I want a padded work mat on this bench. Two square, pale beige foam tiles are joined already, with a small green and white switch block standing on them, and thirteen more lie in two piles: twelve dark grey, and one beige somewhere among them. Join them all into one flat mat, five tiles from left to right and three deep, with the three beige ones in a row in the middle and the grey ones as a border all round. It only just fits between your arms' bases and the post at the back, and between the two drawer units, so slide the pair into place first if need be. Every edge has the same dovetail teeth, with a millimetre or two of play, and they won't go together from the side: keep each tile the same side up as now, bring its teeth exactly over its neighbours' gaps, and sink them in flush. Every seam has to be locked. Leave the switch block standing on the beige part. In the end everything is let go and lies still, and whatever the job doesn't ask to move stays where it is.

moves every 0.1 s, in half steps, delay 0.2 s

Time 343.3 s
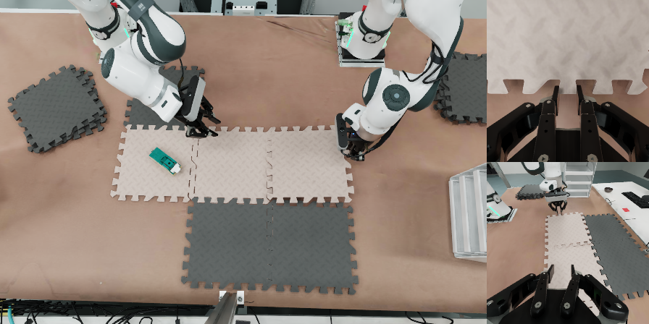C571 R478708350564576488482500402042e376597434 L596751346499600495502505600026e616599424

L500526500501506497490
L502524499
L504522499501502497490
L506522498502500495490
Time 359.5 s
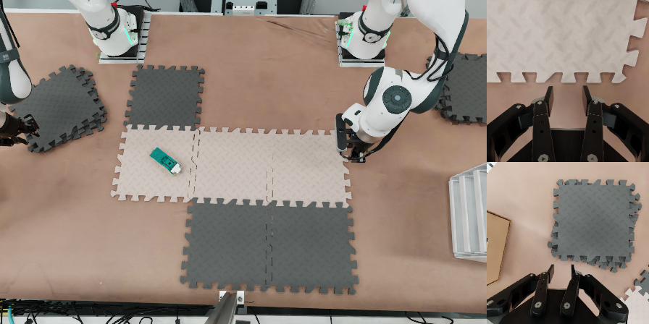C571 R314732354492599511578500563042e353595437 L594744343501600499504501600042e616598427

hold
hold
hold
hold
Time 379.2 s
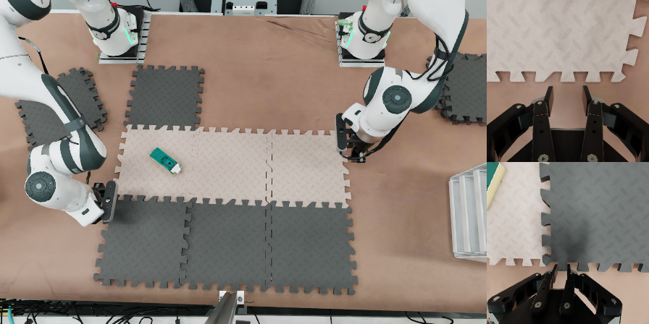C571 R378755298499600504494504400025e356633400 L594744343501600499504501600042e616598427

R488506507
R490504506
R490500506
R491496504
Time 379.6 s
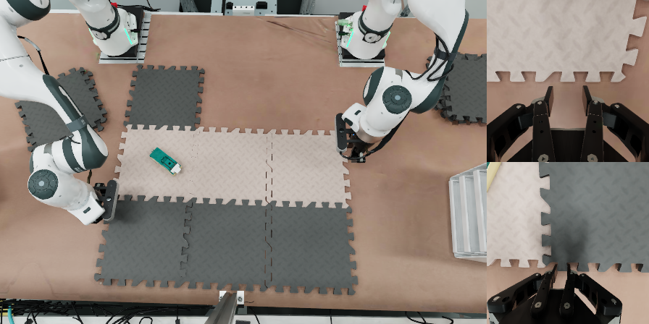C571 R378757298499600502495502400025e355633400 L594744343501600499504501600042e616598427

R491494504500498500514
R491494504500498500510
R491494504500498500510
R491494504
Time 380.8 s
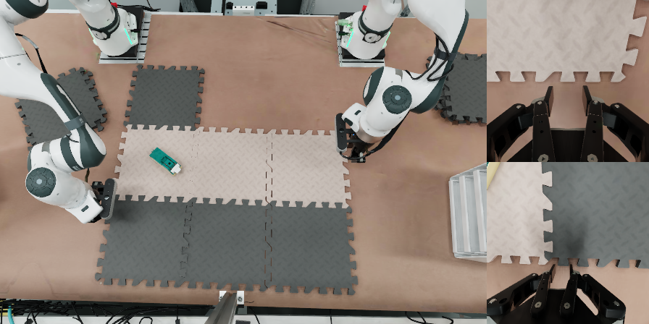C571 R376757298498600502496502400035e354632400 L594744343501600499504501600042e616598427

R497518499
R497518497
R497516497
R500514496
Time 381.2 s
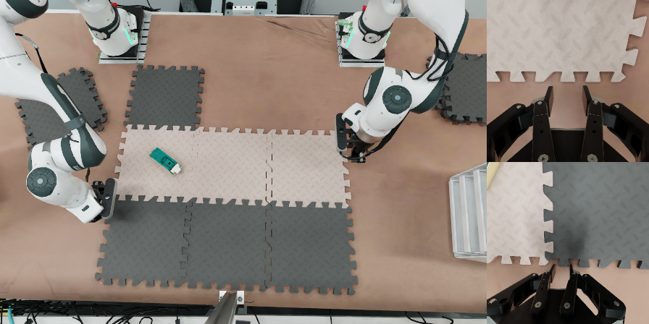C571 R376757299498600502497502400035e354632400 L594744343501600499504501600042e616598427

R506512493
R510512494
R512512493
R517512493
R519512493
R519512493
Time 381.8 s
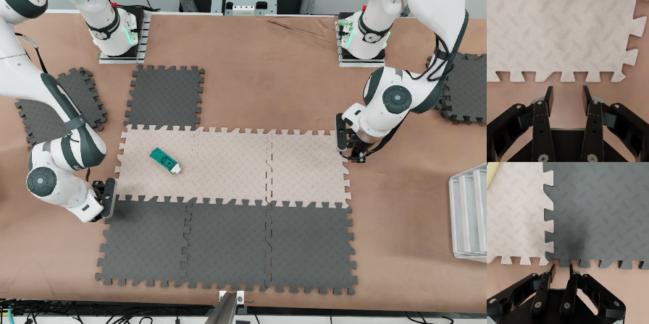C571 R376757299499600502497502400035e354632400 L594744343501600499504501600042e616598427

R518512491
R518512491
R518512491
R520512490
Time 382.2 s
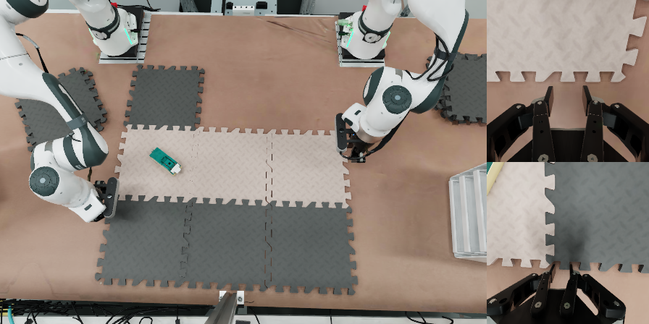C571 R378757299499600502498502400035e355632400 L594744343501600499504501600042e616598427

R520512490
R515512490
R513512489
R504510490500506500505
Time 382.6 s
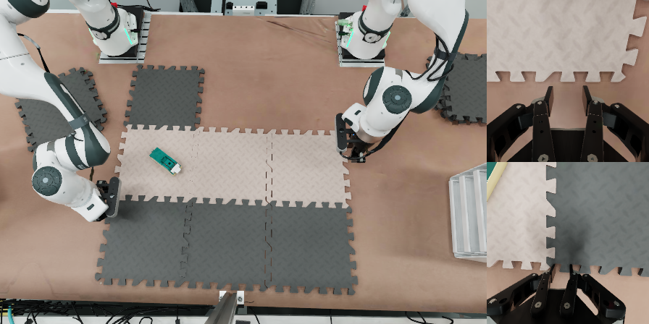C571 R380757299499600502499502400035e355632400 L594744343501600499504501600042e616598427

R500506489500506500505
R498488490500506500506
R500468489500506500500
R500436489500506500500
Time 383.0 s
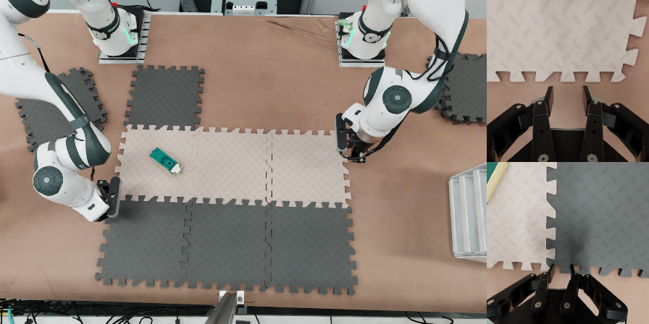C571 R380757300499600502499502400040e356631400 L594744343501600499504501600042e616598427

R499408492500506500500
R499422498503506501500
R501448502503506501500
R502478506504506499500
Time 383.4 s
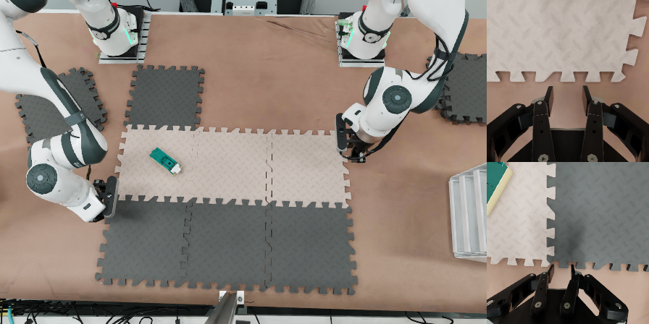C571 R380750298498600500499500400041e355629402 L594744343501600499504501600042e616598427

R506500509506506498500
R506508510506506498500
R506508509505506496500
R508504503503506497500
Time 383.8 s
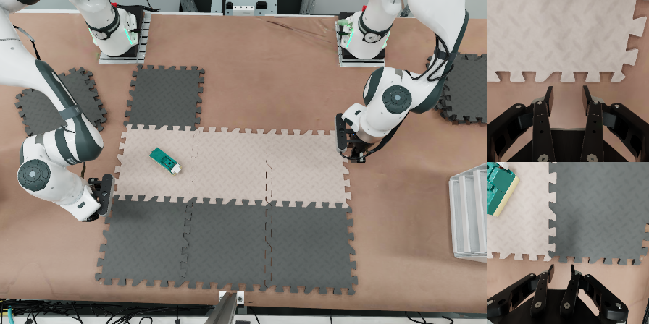C571 R379744297497600500499500400041e356626403 L594744343501600499504501600042e616598427

R506502500503506497500
R506502498
R505502496
R503500492
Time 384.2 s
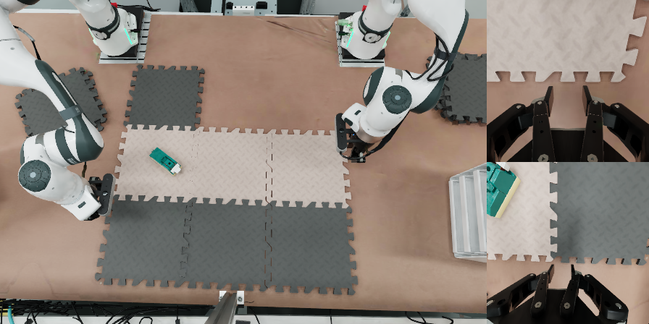C571 R379745299498600502497502400041e356626403 L594744343501600499504501600042e616598427

R503500492
R503500492
R502502493
R502502495
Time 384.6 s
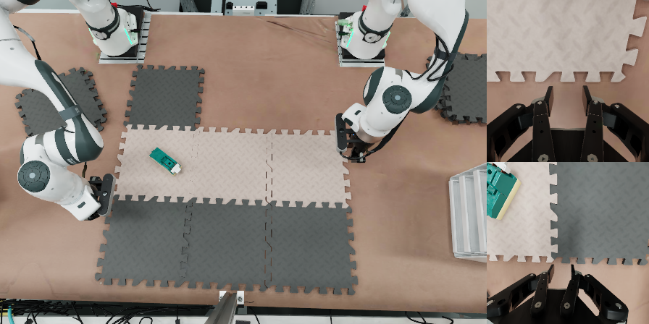C571 R380745299498600502496502400041e356626403 L594744343501600499504501600042e616598427

R500502496
hold
hold
hold
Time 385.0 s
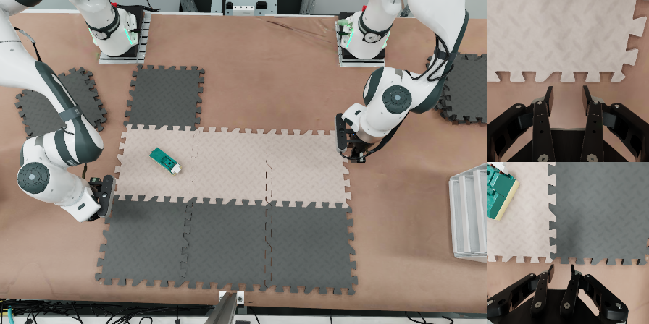C571 R380745298499600502495502400041e356627403 L594744343501600499504501600042e616598427

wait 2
Re501496502
R499498503498502501500e501494504
R496498506498506501500e500492504
R495498509498512501500e500490506
R492496512499518503500e501486508
R489496515499524503500e500482511
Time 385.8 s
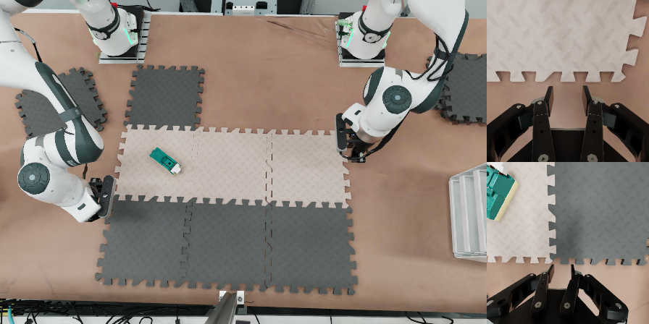C571 R380745298499600502494502400041e356627403 L594744343501600499504501600042e616598427

R487494520499528503500e501476514
R484492526499532503500e501472519
R480490531499538503500e503464523
R476488537500542504500e502458527
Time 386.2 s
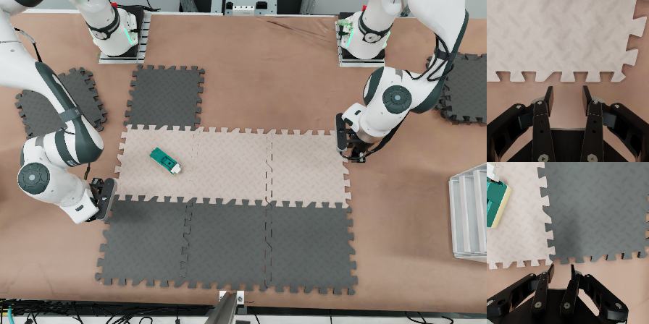C571 R380745298499600502483502401041e356627403 L594744343501600499504501600042e616598427

R473486541498546505500e503454529
R472484543498550505500e504450533
R473484547496554506500e505448535
R470484549496558506500e504446537
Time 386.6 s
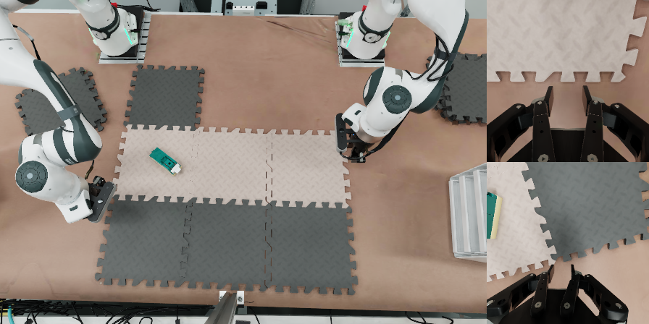C571 R378745301498600504463503407041e356625404 L594744343501600499504501600042e616598427

R469484551496560506500e505446539
R467482554496564506500e505444541
R464482555494566507500e506444543
R463482558494570507500e508442546
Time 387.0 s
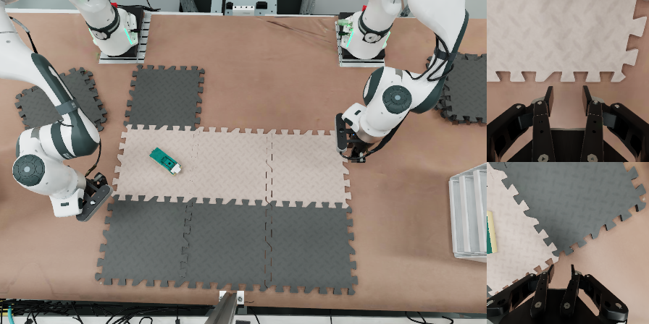C571 R375744305497600504438502422041e356621407 L594744343501600499504501600042e616598427

R462482560493572505500e508442548
R460482563493576505500e508442548
R459480566494578507500e509444550
R459480566494580507500e510444552
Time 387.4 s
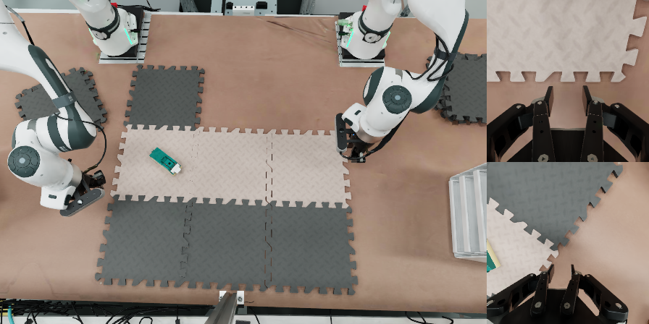C571 R371743310497600504414499448041e356616410 L594744343501600499504501600042e616598427

R460480567494580507500e511444554
R460480567491582506500e509444556
R459480570491584506500e510446558
R458478573491586506500e509446561
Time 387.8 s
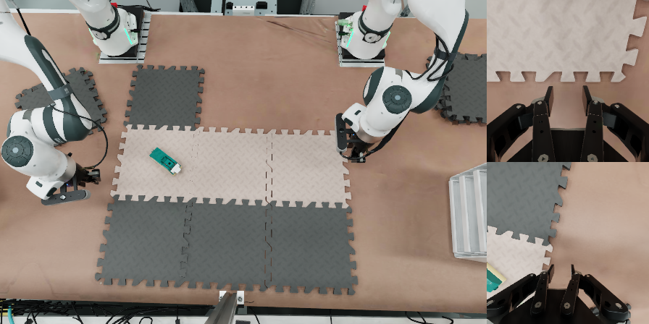C571 R366742317496600505401496486041e356611414 L594744343501600499504501600042e616598427

R457478575491588506500e509446561
R457478577491588506500e510448563
R459478576491588506500e511450565
R460480578491588506500e511452565
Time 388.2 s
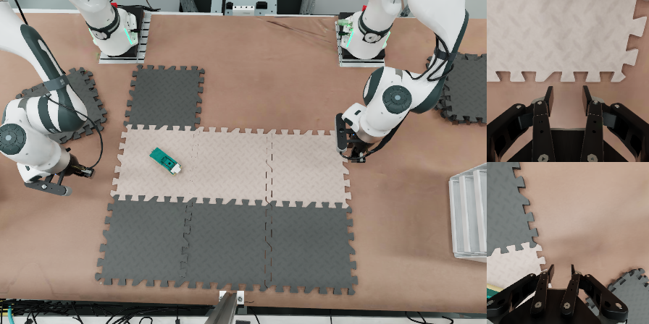C571 R361740325495600505405494530041e357606420 L594744343501600499504501600042e616598427

R460480578491588506500e511454565
R462480577491588504500e511454567
R464480579491588504500e511456567
R466480578491588504500e512458568
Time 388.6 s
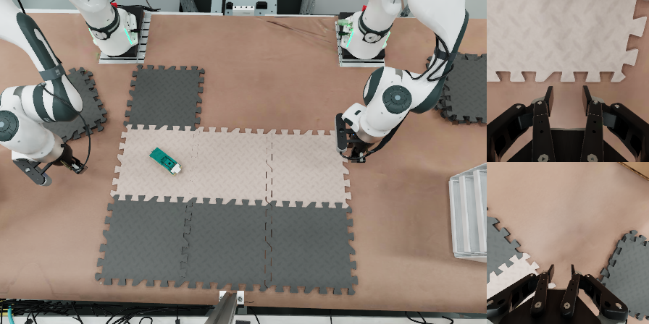C571 R356739333494600505427492568041e357602425 L594744343501600499504501600042e616598427

R466482578491588504500e512460568
R468482577491586504500e512462568
R471484578491584504500e510462569
R474484577490582502500e510464569
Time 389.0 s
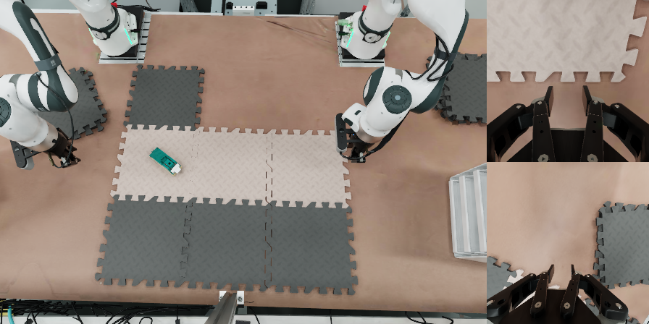C571 R352737341495600506464493593041e358598431 L594744343501600499504501600042e616598427

R476484576490580502500e510466569
R476484574490578502500e510468569
R477484572490576502500e509470567
R480484570490574502500e509472567
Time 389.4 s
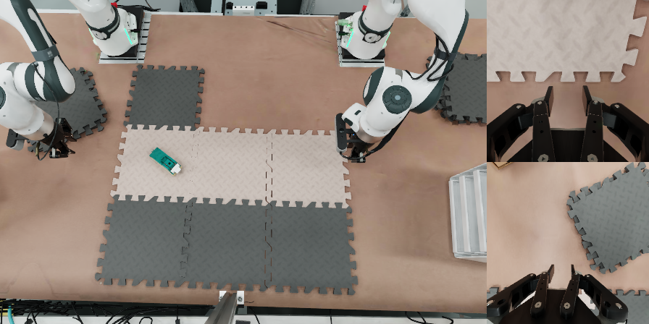C571 R348737349496600506505495600041e358595437 L594744343501600499504501600042e616598427

R483486567492570501500e509474565
R485488566492566501500e510476563
R485488564492564501500e509478561
R485488560491560499500e508480559
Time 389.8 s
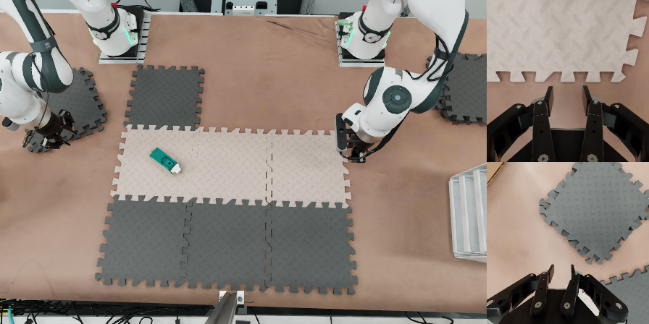C571 R346736356496600505540497591041e359592442 L594744343501600499504501600042e616598427

R489490558491556499500e508480559
R491490553491552499500e508482557
R492490550492548501500e509484555
R493490548494542500500e507484551
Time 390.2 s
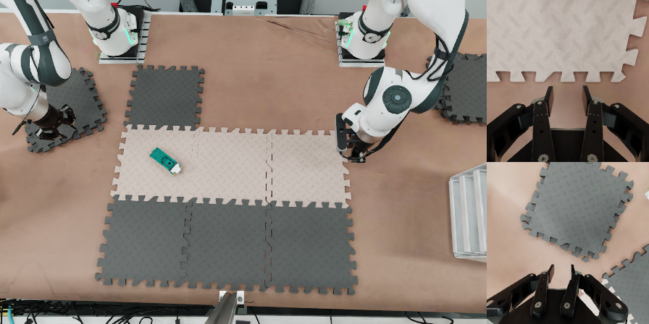C571 R344736362498600505565498576041e359591446 L594744343501600499504501600042e616598427

R494490543494538500500e507486549
R494490539494532500500e506488547
R494490535492526501500e506488543
R497490531493522498500e505490541
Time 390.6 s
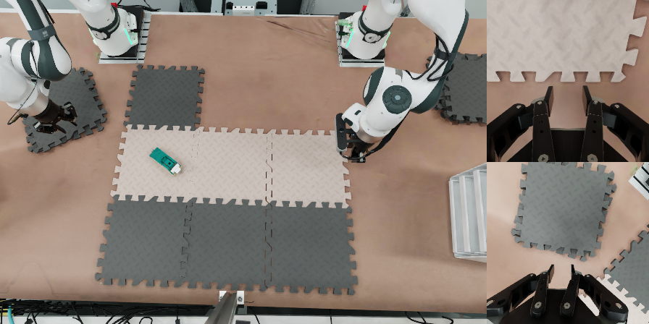C571 R343736366498600505579498561041e359590449 L594744343501600499504501600042e616598427

R500492528493516498500e506490536
R501492523494510500500e505492535
R499492520494506500500
R499492520494504500500
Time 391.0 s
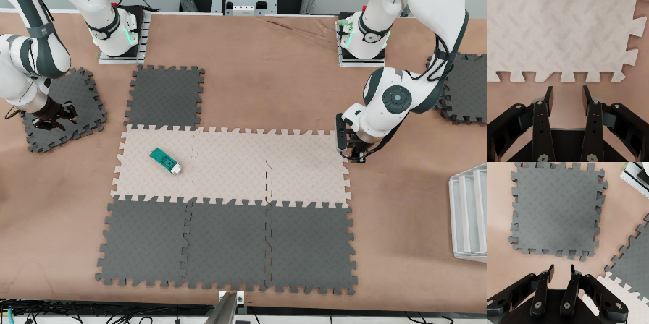C571 R343736368499600504584498554041e360589451 L594744343501600499504501600042e616598427

R498492518494504500500
R498492518494504500500
R500492517
R501492514
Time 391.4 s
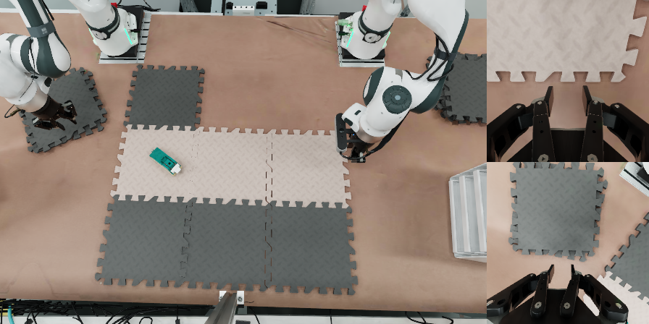C571 R343736369499600503585499553041e360589452 L594744343501600499504501600042e616598427

R503494507
R501496502
hold
R499504496
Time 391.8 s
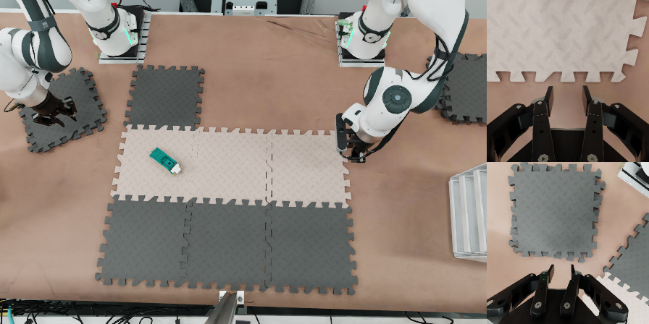C571 R343734371499600501586500552041e360588455 L594744343501600499504501600042e616598427

R499506496
R499506496
R499506496
R499506496
R499506496
R499506496
R499504496
R498504494
R500502494
R500500494
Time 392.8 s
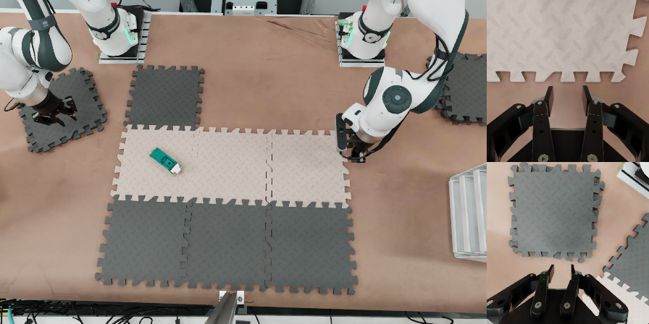C571 R343734371499600501586500551041e360588456 L594744343501600499504501600042e616598427

R500500494
R499498496
hold
hold
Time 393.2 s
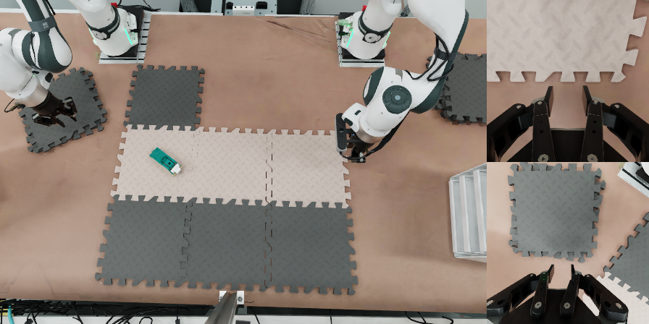C571 R343735371499600501586500551041e360588455 L594744343501600499504501600042e616598427

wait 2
R501518502
R499538503
R499562503
R499578503
R500566504
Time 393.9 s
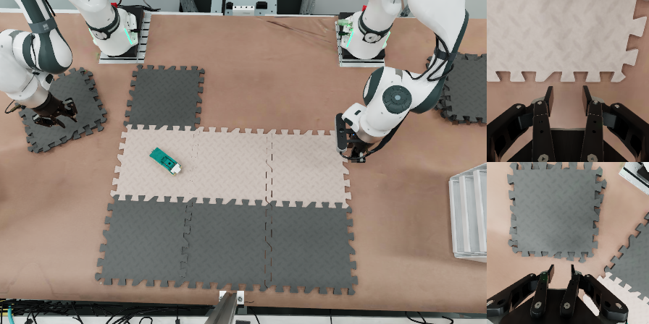C571 R343736370499600501586500551041e360589453 L594744343501600499504501600042e616598427

R500564504
R501554502
R499546498
R499540498
